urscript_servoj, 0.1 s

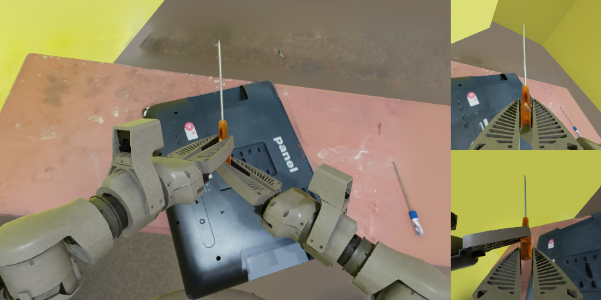R joints -66 -35 -4 -117 67 -31 11, 528 -54 174, 69 69 -24, 43 -65 -63, 22. L joints -21 61 105 -125 -108 -8 22, 561 -46 199, 61 -63 -47, -38 -76 52, 22. Camera 303 0 713, 43 -9 -90, -7 -100 7
servoj([-1.1495, -0.6051, -0.0761, -2.0398, 1.1655, -0.5330, 0.1887]) # right
rq_move(208) # right
servoj([-0.3588, 1.0658, 1.8244, -2.1794, -1.8793, -0.1441, 0.3920]) # left
rq_move(209) # left

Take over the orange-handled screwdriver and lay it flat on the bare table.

servoj([-1.1438, -0.6078, -0.0782, -2.0349, 1.1660, -0.5365, 0.1960]) # right
rq_move(161) # right
servoj([-0.3586, 1.0665, 1.8255, -2.1808, -1.8764, -0.1480, 0.3932]) # left
rq_move(255) # left
